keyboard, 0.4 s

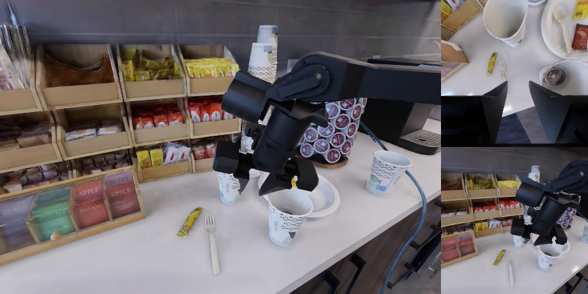R 68 277 340, -22 95 23, 97 23 -1, 36. Camera 417, 1 47 88, 100 -2 0

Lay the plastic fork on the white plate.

> a65 f35 s28 i14 q9 j1
